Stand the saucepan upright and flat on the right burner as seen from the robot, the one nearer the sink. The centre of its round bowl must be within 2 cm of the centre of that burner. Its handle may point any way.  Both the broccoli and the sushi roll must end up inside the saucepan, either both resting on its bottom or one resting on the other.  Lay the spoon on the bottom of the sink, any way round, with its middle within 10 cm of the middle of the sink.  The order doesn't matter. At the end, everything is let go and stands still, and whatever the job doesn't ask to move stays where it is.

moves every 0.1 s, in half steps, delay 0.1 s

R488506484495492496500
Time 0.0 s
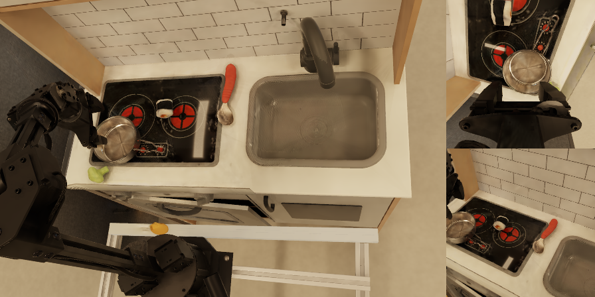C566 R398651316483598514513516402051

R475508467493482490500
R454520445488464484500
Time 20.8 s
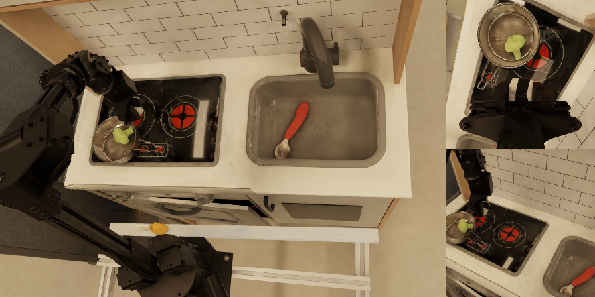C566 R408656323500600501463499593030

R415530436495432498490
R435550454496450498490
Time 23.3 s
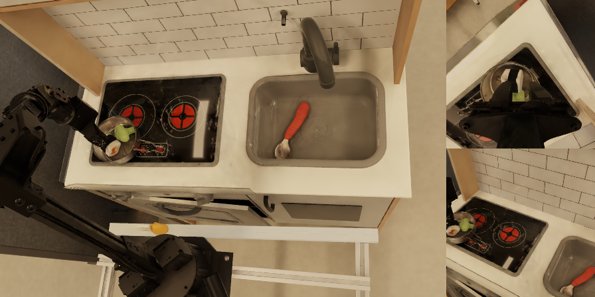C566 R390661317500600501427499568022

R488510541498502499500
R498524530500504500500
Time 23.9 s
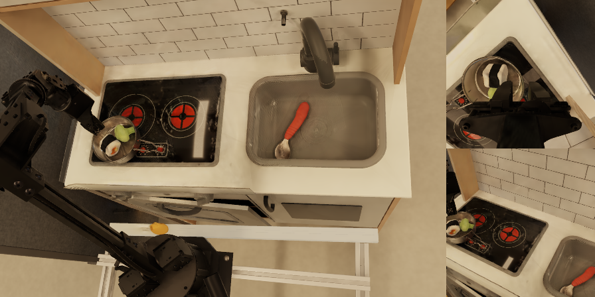C566 R387663322502600499427502568022

R503494508
R503498503
R502496505
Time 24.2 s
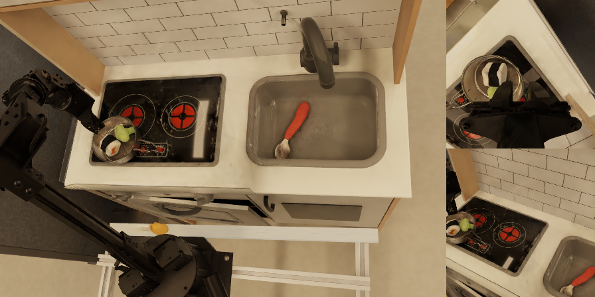C566 R387662323501600499428502569022

hold
hold
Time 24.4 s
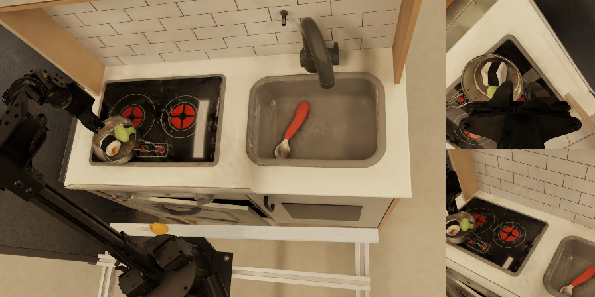C566 R388662323501600499428502569021

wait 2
R502518495
R504536491496500498500
R503542493
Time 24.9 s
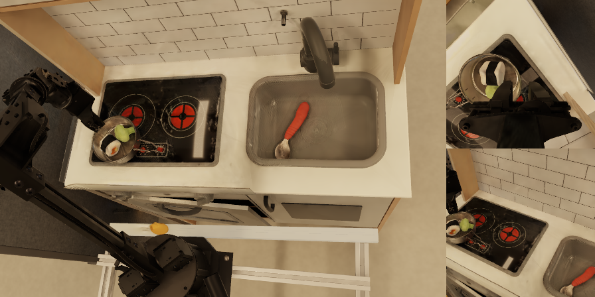C566 R387663324500600500428500569022

R504542495
R503532497
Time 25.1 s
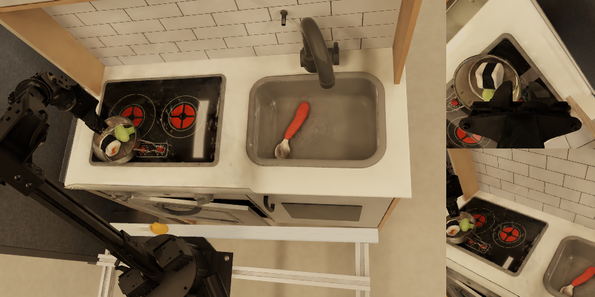C566 R387667324501600500427501569022

R502528496500500500500
R502522496
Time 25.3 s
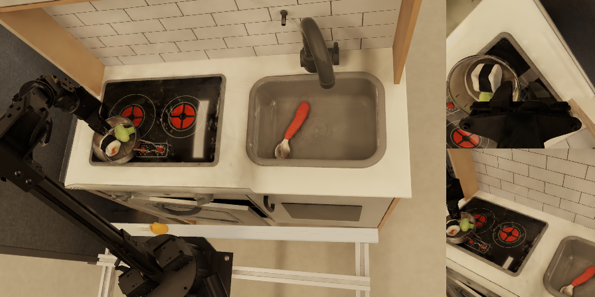C566 R387669324501600500427500569022

R502518495
R502512495498500499478
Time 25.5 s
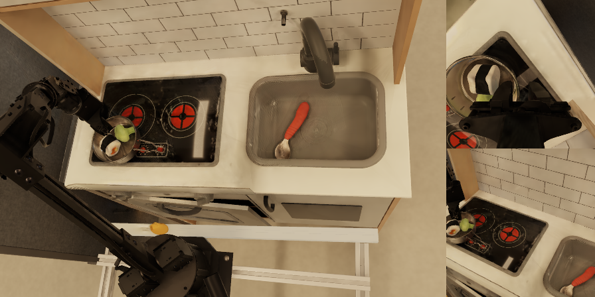C566 R387670324501600501427500569022

R500508496498500499478
R502506496498500499490
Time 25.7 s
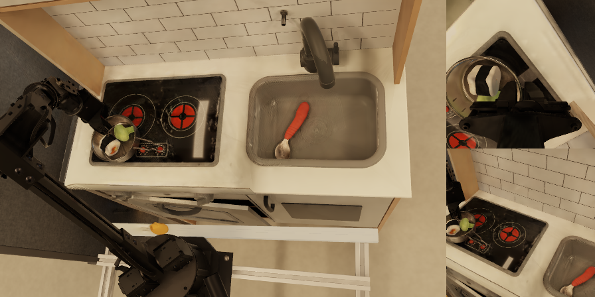C566 R387671324501600501427500569008

R502506496498500499495
R500506496500500500495
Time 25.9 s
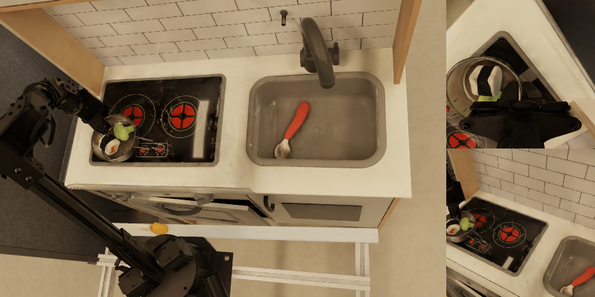C566 R387671324501600501427500569006

R502506496500500500495
R497482501502502501495
R495456507504502502495
R497446503
R501448498500502500495
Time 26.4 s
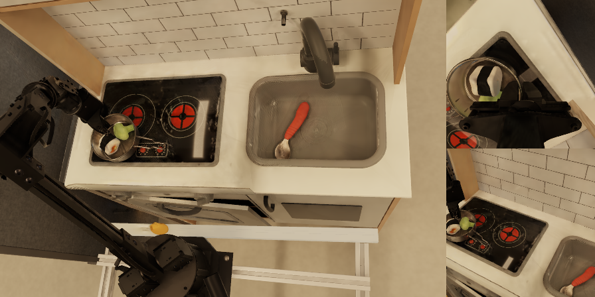C566 R387669324501600501427500569005

R501462498
R499480502
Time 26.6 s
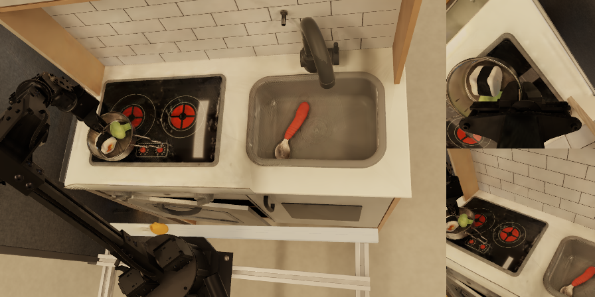C566 R388666323501600499427501569005

R497490501
R498490499
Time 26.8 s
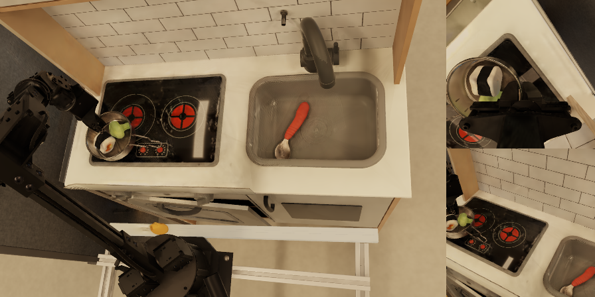C566 R388665323501600499427501569005

R498492499
R498490499
R500492500
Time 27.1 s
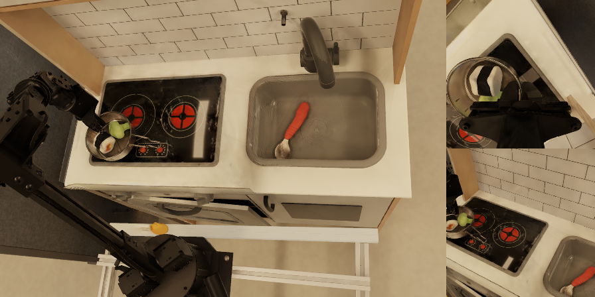C566 R388665323501600499428501569005

R501496498
R497496501
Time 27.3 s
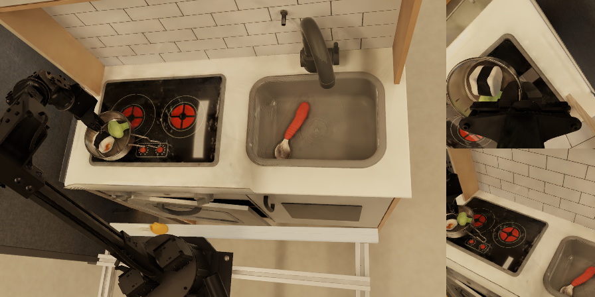C566 R388664323501600500428501569005

hold
hold
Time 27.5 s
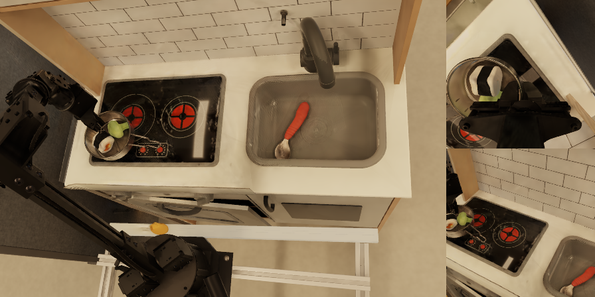C566 R388664323501600500428501570005

hold
R520486500500496500495
R538474499498492499495
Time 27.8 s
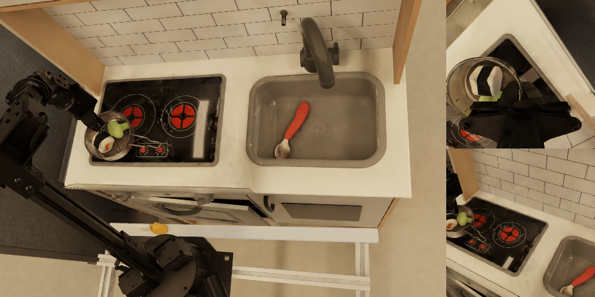C566 R388664323501600500428501569005

R570474516500488500495
R596486530500488500495
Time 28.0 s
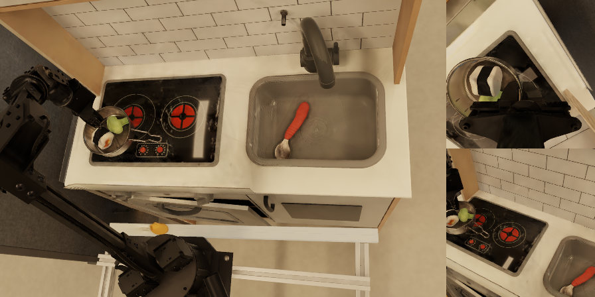C566 R390660324500600501425500566005

R610502538498492499495
R615512538497492501495
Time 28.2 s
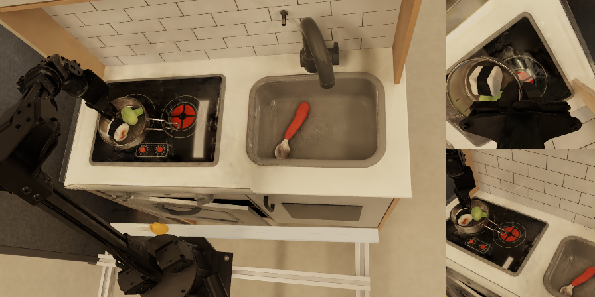C566 R400659327500600500421500561005

R599528529497492501495
R583544519498496499495
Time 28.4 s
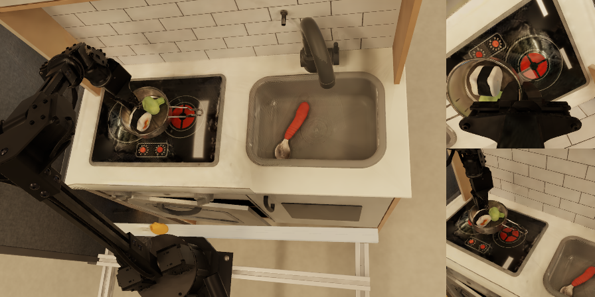C566 R410660330501600499418501557005

R548552510
R523554502
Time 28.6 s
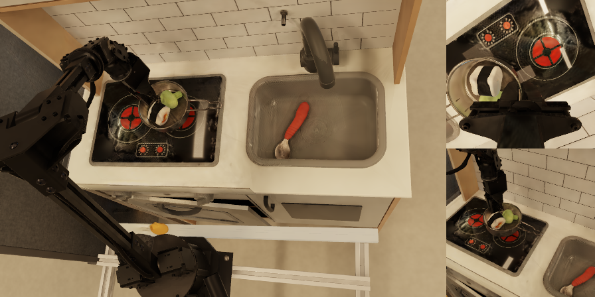C566 R417662332501600500417500556005

R509546500497498501495
R503540499
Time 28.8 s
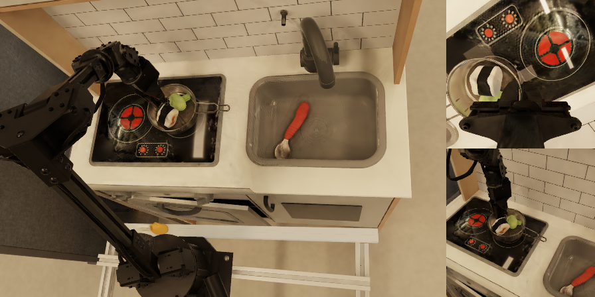C566 R418667333501600500417501556005

R503530499
R502524501500500500495
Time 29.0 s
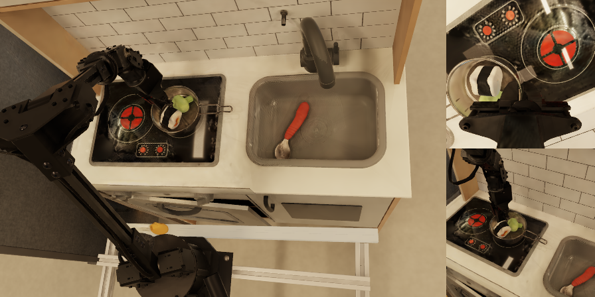C566 R419669333501600500416501555005

R502518501502500501516
R501512498499500502516
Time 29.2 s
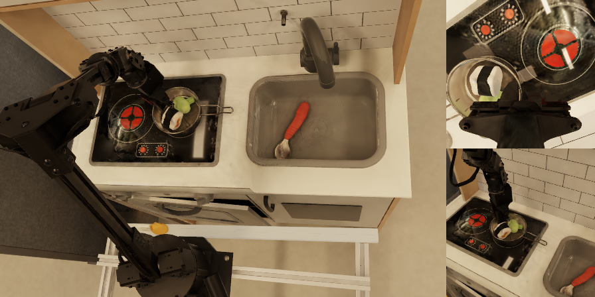C566 R419670333501600501416501555006

R502512496497500501513
R502512495
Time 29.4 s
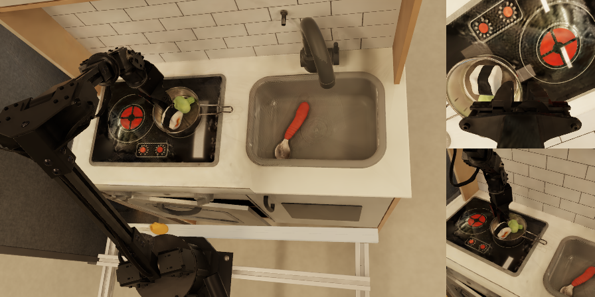C566 R419670334501600502416500555019

R502510496
R502510496
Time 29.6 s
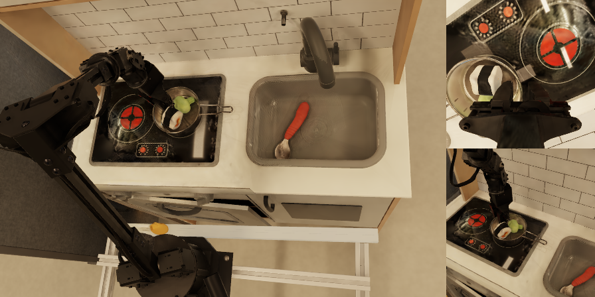C566 R419671334501600501416500555020

R502508496
R501504498
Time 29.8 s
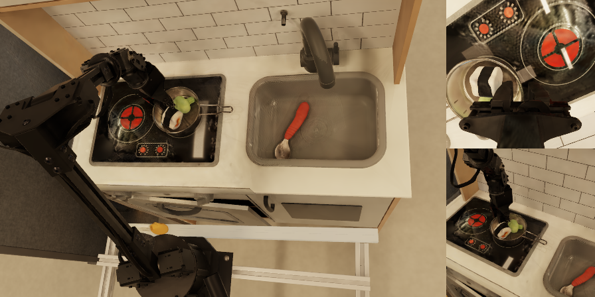C566 R419671333501600500416500555020

hold
R499460508506502501500
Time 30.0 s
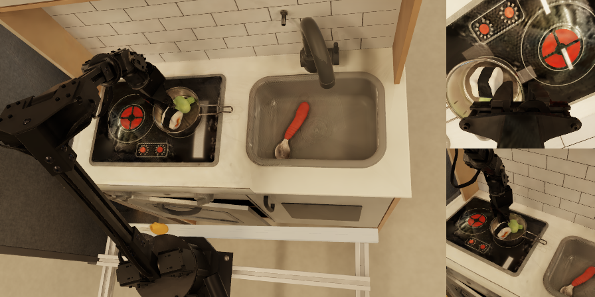C566 R419671333501600500416500555020

R496418518510502502500
R487402505508500501530
R477400488503498499530
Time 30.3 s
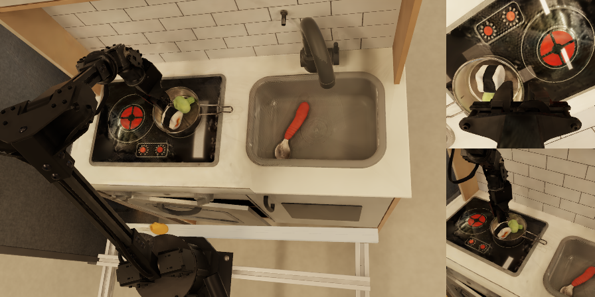C566 R419666333500600500416500555026

R447432466498500499518
R415456454
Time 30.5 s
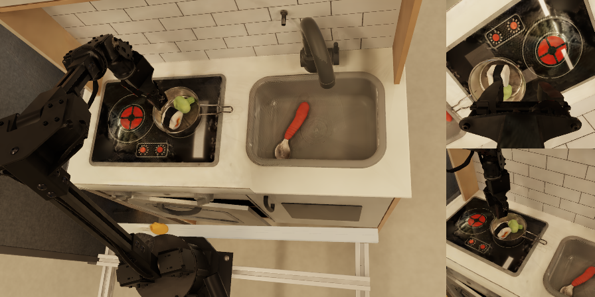C566 R417658331500600499418501558048

R416478456501494498500
R429484467501492498500
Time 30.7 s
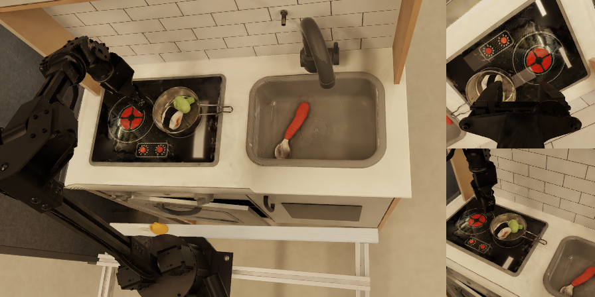C566 R409654328499600500419499558049

R463492479501494498500
R486494492
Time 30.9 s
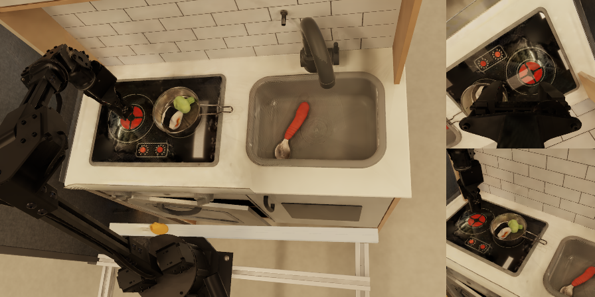C566 R403653325499600500418500557049

R496494498
R498494499
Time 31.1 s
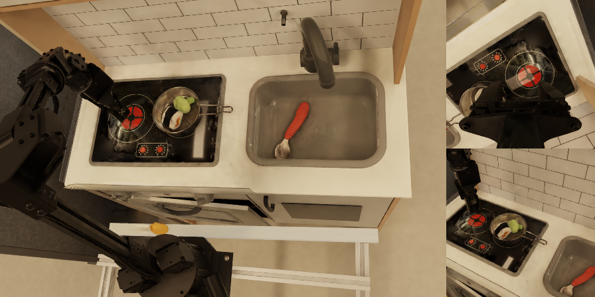C566 R403653324499600500417500556049

R500492500
R498494499
R498496499
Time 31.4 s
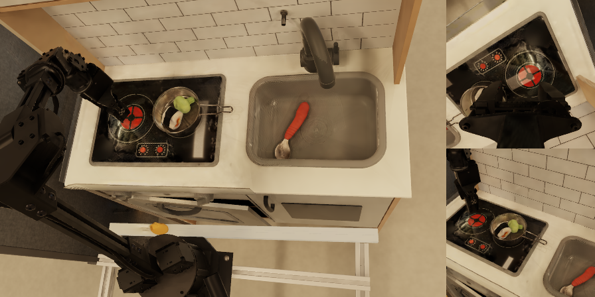C566 R403653325500600500417500556049

hold
hold
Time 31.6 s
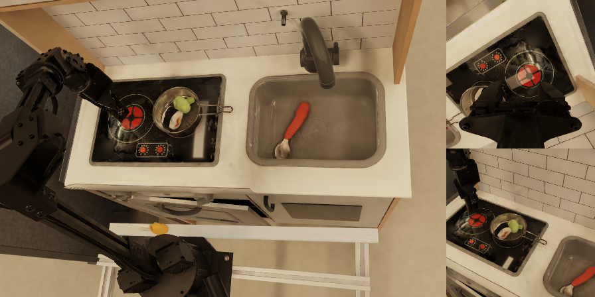C566 R403653324500600500417500556049

hold
hold
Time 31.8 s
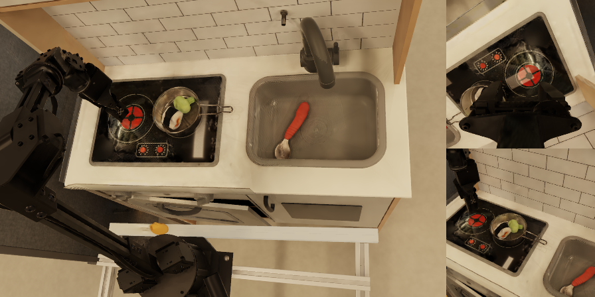C566 R402653324500600501417500556049

hold
hold
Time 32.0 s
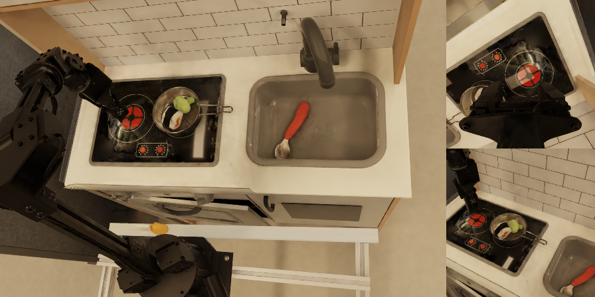C566 R402653324500600501417500556049

hold
hold
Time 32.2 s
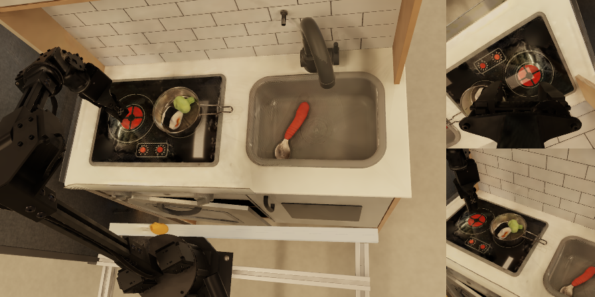C566 R403653324500600501417500556049

hold
hold
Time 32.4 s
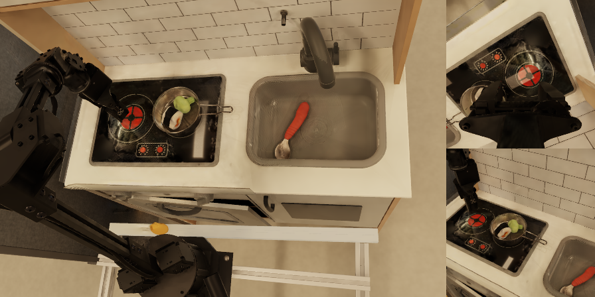C566 R403653324500600501417500556049

hold
hold
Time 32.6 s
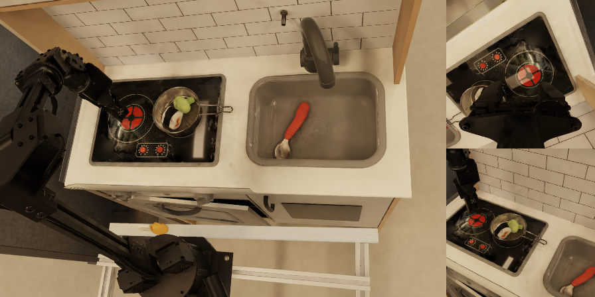C566 R403653324500600501417500556049

hold
hold
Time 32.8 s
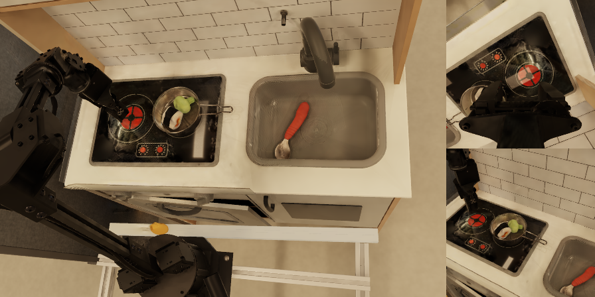C566 R403653324500600501417500556049

done
